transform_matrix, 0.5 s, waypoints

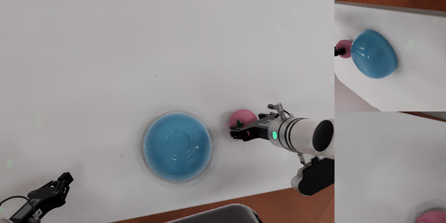R 284 -170 52, 32 20 -93, -25 96 12, 61. L 235 206 124, 57 -63 -53, 19 73 -66, 0. Camera 109 36 1068, 22 -4 -97, -18 -98 0
right matrix: -0.914 -0.249 0.320 0.284 -0.191 0.961 0.201 -0.170 -0.357 0.123 -0.926 0.052; gripper: 0.061
left matrix: -0.798 0.192 0.572 0.235 -0.274 0.728 -0.628 0.206 -0.537 -0.658 -0.528 0.124; gripper: 0.000

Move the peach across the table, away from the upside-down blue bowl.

right matrix: -0.917 -0.250 0.312 0.287 -0.191 0.960 0.207 -0.167 -0.352 0.130 -0.927 0.040; gripper: 0.021
left matrix: -0.798 0.192 0.571 0.235 -0.275 0.728 -0.628 0.206 -0.537 -0.658 -0.529 0.124
